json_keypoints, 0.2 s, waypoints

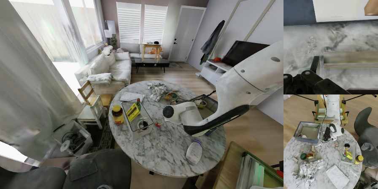R 458 -94 16, -17 -69 -71, -97 23 0, 88. Camera 381 449 609, 60 -50 -63, -61 -79 5
{"arm": {"points": [478.1, -11.0, 101.1, 510.6, -106.1, 16.2, 405.7, -81.4, 16.7]}}

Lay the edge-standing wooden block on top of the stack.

{"arm": {"points": [477.3, -11.2, 99.7, 510.0, -106.1, 14.8, 405.2, -81.4, 15.0]}}
